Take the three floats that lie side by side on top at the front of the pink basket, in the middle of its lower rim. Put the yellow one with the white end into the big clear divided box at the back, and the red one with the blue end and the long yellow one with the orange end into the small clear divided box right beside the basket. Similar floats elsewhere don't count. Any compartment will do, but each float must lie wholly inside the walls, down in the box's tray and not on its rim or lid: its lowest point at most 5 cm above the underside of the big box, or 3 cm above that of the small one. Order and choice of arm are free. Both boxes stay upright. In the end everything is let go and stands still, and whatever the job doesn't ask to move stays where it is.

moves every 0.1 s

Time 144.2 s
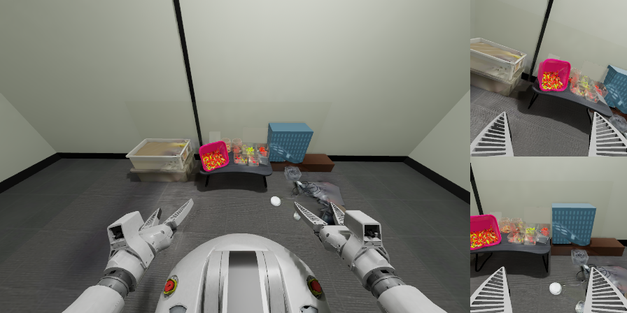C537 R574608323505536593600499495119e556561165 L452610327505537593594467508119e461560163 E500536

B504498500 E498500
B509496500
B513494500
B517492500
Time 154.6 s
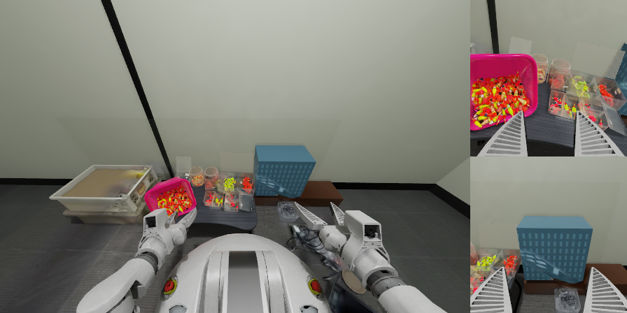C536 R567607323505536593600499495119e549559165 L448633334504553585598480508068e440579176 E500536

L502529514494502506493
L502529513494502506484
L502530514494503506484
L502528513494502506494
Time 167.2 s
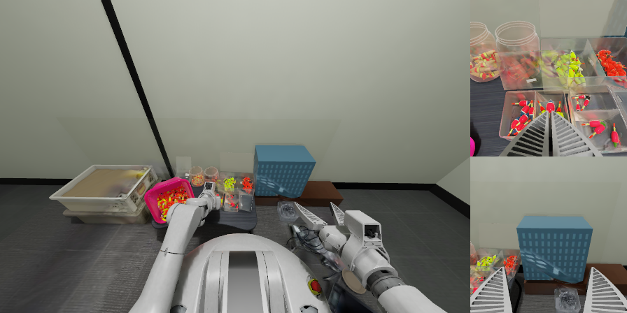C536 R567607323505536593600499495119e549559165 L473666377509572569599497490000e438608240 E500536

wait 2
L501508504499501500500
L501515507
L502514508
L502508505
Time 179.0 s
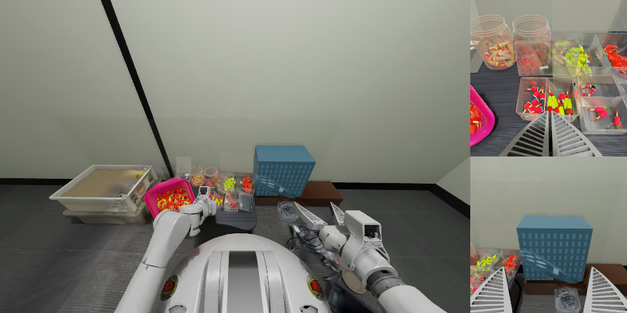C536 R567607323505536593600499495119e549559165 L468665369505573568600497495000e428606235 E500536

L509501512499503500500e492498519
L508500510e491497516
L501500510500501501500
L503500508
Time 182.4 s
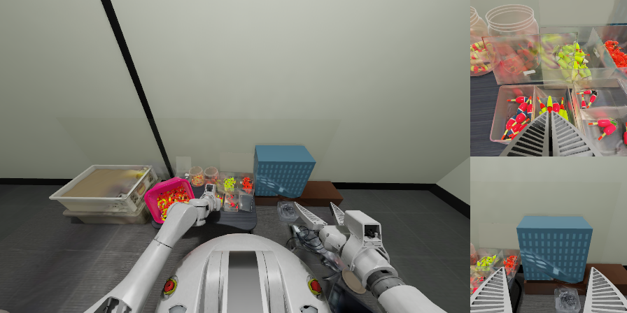C536 R567607323505536593600499495119e549559165 L473675380509573567599497490003e422603249 E500536

L500500500500500500510
hold
hold
hold
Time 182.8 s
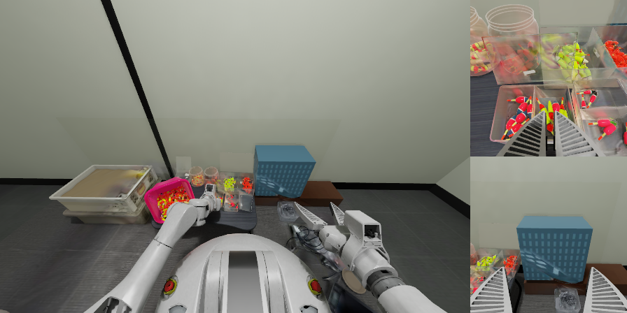C536 R567607323505536593600499495119e549559165 L473675380509573567599497490010e422603249 E500536

hold
L500496497
L499491495
L498488489
L499485486
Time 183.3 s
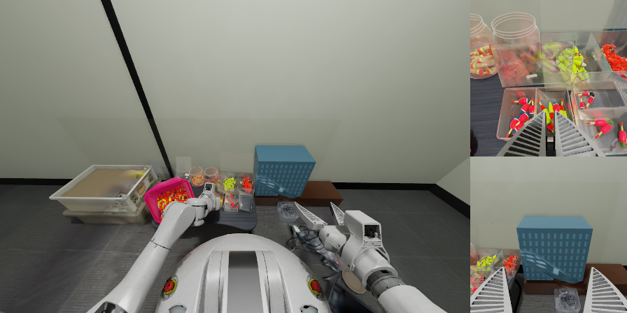C536 R567607323505536593600499495119e549559165 L472670378509573568599498490010e422604246 E500536

L499480478
L498476471
L500487479
L501499491e497499497
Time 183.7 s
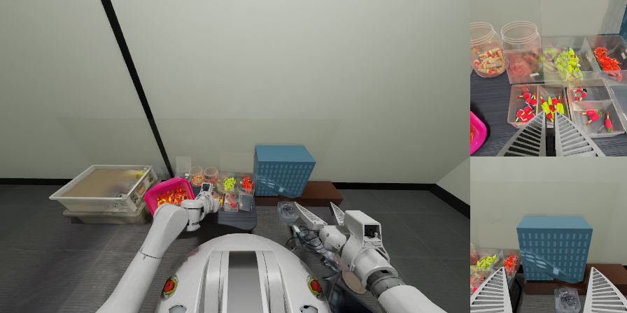C536 R567607323505536593600499495119e549559165 L472662370509573568599497490010e422604240 E500536

L500502497e496499502
hold
hold
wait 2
L487502493501493500500
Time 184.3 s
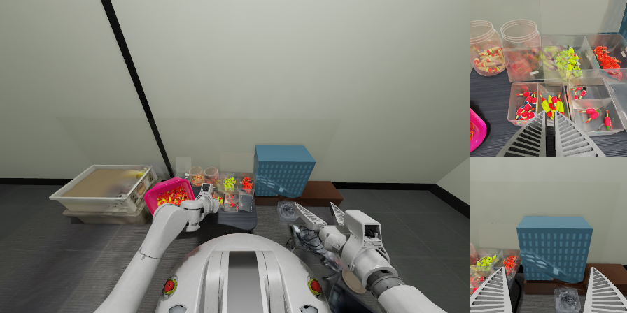C536 R567607323505536593600499495119e549559165 L471663369508573568600497491010e422604239 E500536

L473504485502485501500
L481506486501489501500
L481507487502489500500
L470507487503484500500
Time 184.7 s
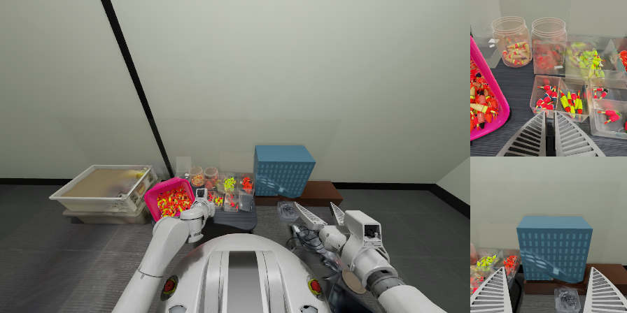C536 R567607323505536593600499495119e549559165 L461664366495570571600498510010e426605230 E500536

L478507487501488500500
L477509489501489500500
L471510491502487501500
L472512491502488501500
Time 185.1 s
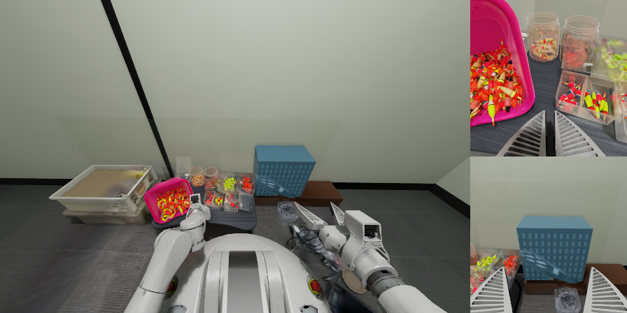C536 R567607323505536593600499495119e549559165 L451667362482568571596497526010e431605223 E500536

L477510493502490501500
L480508494501492501500e514501490
L484507495500494500500e515501492
L490506496500495500500
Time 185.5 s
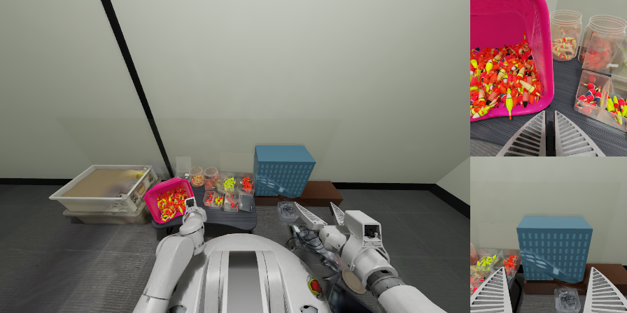C536 R567607323505536593600499495119e549559165 L444669361475567570593497536010e435605220 E500536

L491505498501496500500
L492504498501497500500
L492503498500497501500
L493503498
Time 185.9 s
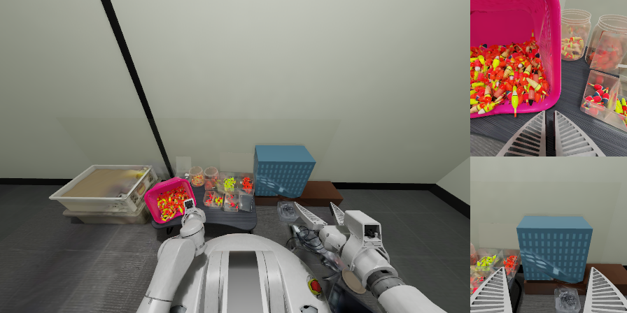C536 R567607323505536593600499495119e549559165 L441671360472567569592497540010e437606219 E500536

L492502499500498501500
L492501499501497501500e510501497
L492502499e512501496
L498503498
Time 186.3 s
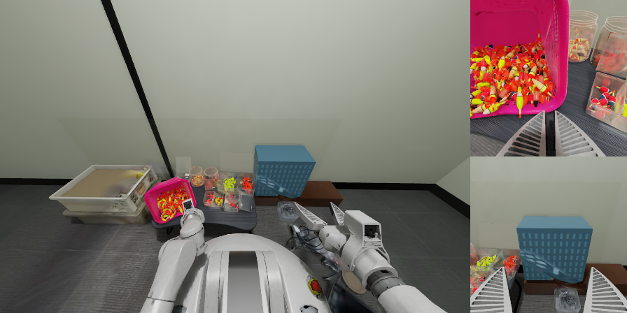C536 R567607323505536593600499495119e549559165 L439671360470566569590497542010e439606219 E500536

L498502498
L498501499
L498501499
hold
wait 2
